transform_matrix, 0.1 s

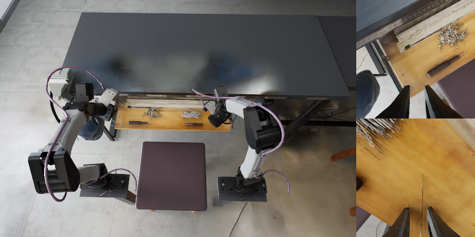R 315 -205 15, 10 11 -99, 67 -75 -2, 18. L 304 281 151, 49 -30 -82, -51 -86 1, 16. Camera -160 -33 977, 46 2 -89, 3 -100 -1
right matrix: 0.740 0.665 0.103 0.315 0.655 -0.747 0.114 -0.205 0.153 -0.017 -0.988 0.015; gripper: 0.018
left matrix: 0.708 -0.507 0.491 0.304 -0.409 -0.862 -0.300 0.281 0.575 0.011 -0.818 0.151; gripper: 0.016

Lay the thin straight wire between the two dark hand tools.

right matrix: 0.744 0.657 0.118 0.319 0.648 -0.753 0.109 -0.206 0.161 -0.004 -0.987 0.014
left matrix: 0.708 -0.507 0.491 0.304 -0.409 -0.862 -0.300 0.281 0.575 0.012 -0.818 0.151
